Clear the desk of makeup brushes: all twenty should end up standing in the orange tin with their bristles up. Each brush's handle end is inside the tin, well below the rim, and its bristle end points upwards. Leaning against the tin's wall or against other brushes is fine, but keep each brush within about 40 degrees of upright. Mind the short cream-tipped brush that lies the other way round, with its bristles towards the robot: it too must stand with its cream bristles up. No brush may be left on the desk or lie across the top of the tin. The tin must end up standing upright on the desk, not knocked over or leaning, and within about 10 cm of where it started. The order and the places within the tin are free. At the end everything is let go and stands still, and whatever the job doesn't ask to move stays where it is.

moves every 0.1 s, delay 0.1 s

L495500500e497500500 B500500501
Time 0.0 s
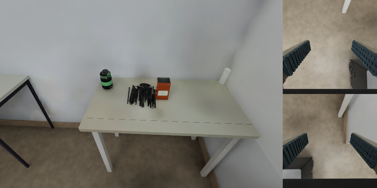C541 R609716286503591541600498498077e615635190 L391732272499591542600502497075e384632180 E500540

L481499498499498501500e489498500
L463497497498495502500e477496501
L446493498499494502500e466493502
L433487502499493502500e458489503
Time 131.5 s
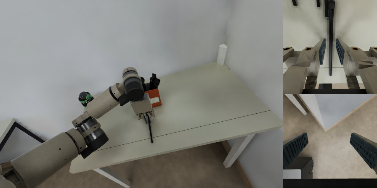C544 R619710229522591535587498451077e579629142 L471653347500600500600500509021e419597320 E532550

L499504517
L499504511
L499505506
L499505502
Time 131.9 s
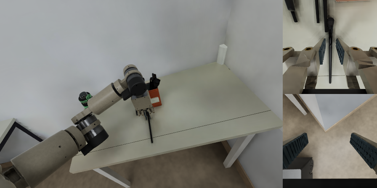C544 R619710229522591535587498451077e579629142 L471655353500600500600500509021e419595322 E532550

L499503500500500500478
L500501500500500500478
L500500500500500500488
L500500499500500500494
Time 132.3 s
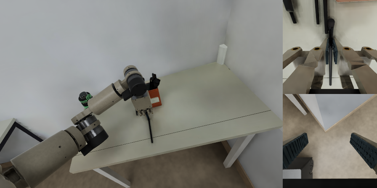C544 R619710229522591535587498451077e579629142 L471656354500600500600500509007e419595322 E532550

L500488499500500500494
L500476498500500500494
L500458500506501500494
L500443501512503500494
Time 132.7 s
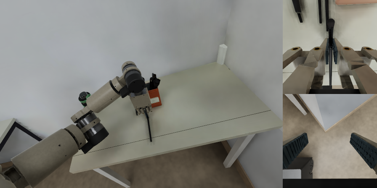C544 R619710229522591535587498451077e579629142 L470648353499600502600500509007e420593323 E532550

L500440502517504500494
L499441504520505500494e499481510
L499442504521506499494e498476512
L498442505522505499494
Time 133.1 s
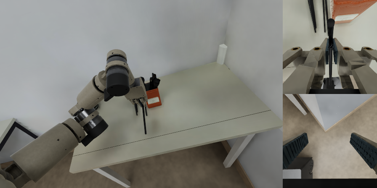C544 R619710229522591535587498451077e579629142 L470623354500596527600499502007e421586326 E532550

L500444508524507498494
L502447510526509497494
L504454515528511495494e480480514
L506459520530514494494e466484515
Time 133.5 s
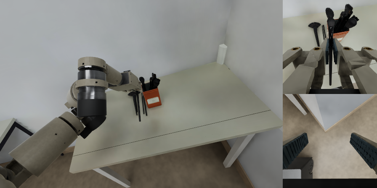C544 R619710229522591535587498451077e579629142 L470599358510579561599496489007e419579330 E532550

L505466525532515493494
L507474526532517491494
L507483527531518491493
L506488528531518491493
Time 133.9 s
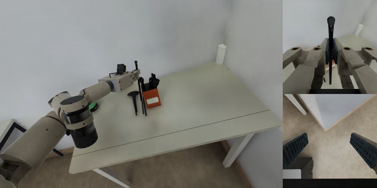C544 R619710229522591535587498451077e579629142 L475584369537538585592494462007e398580333 E532550

L502496521522512494493
L500500514514507498493
L500499507507504499493
L498502503e494506494
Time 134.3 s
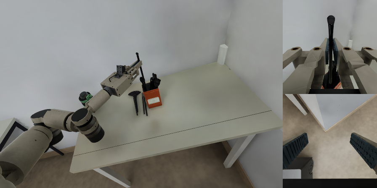C544 R619710229522591535587498451077e579629142 L477580377554508584584501446007e374591326 E532550

Le500507496
hold
hold
hold
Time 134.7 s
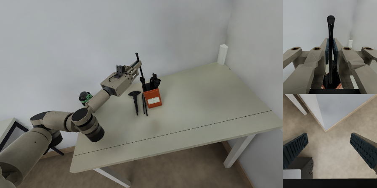C544 R619710229522591535587498451077e579629142 L477581377554508584584501445007e373592324 E532550

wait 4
L500510499
L500520498
L500532498
L500540498
L499543498
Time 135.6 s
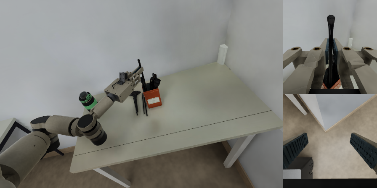C544 R619710229522591535587498451077e579629142 L477591376555507584584501445007e371596321 E532550

L499543498e496517485
L501538499e499514488
L502533500499500501493
L503526502498500503493
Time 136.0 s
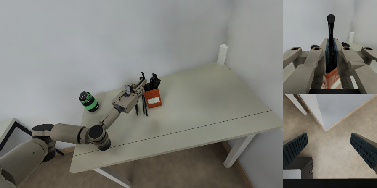C544 R619710229522591535587498451077e579629142 L477607376554508584584501445007e370602316 E532550

L503521504497500503493
L504516504497500502493
L504515504497499503493
L502508502498500502520
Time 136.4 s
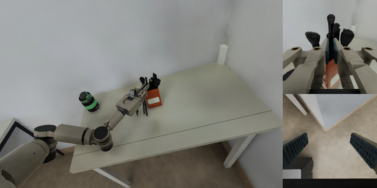C544 R619710229522591535587498451077e579629142 L478617377554514583584502446007e371603316 E532550

L501501500500500500520
L500500500500500500516
hold
hold
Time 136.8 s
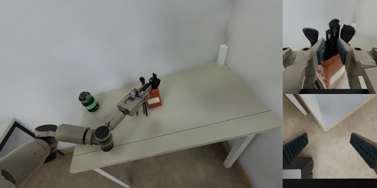C544 R619710229522591535587498451077e579629142 L479618378554515583584502446025e372603316 E532550

hold
hold
L495496492
L489492484
L481496474494495501540
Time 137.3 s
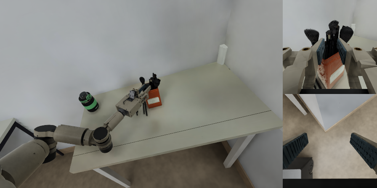C544 R619710229522591535587498451077e579629142 L477616375554515583584502445025e372603315 E532550

L475500466488491502540
L482516475479485503538
L488530488472479505520
L494529490471479505508
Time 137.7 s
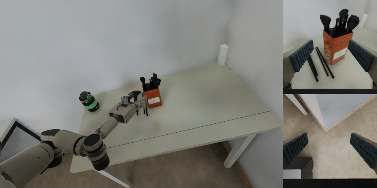C545 R619709229522591535587498451077e579628141 L466621364534539586594496465070e379607310 E532550

L494528491472479505500
L492528492472479505500e556498499
L492528492472479504500e548493500
L495521493480484503500
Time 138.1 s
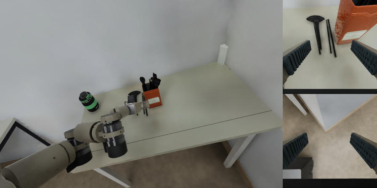C544 R619710229522591535587498451077e579629142 L462635362503575566600496499074e405609314 E532550

L498512496487490502500
L499506498494495501500
hold
hold
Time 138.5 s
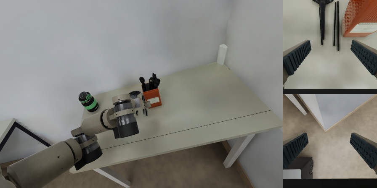C544 R619710229522591535587498451077e579629142 L461640360493585553599500512074e413607314 E532550

hold
hold
L506510507496502499460
L512520514492503499460
L509524514493502500465
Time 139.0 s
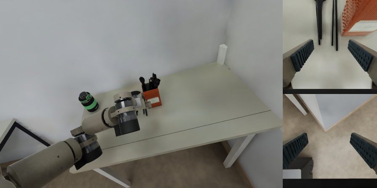C544 R619710229522591535587498451077e579629142 L463643362495587549599500510056e413606314 E532550

L507525510495501499483
L503514504
L499503501
hold
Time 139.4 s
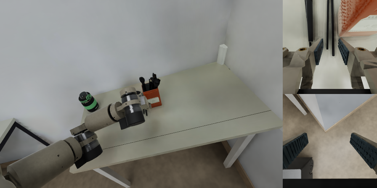C544 R619710229522591535587498451077e579629142 L466651365497590544600499509030e413606315 E532550

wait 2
L501504500
L501509500
L500509500
L499507500
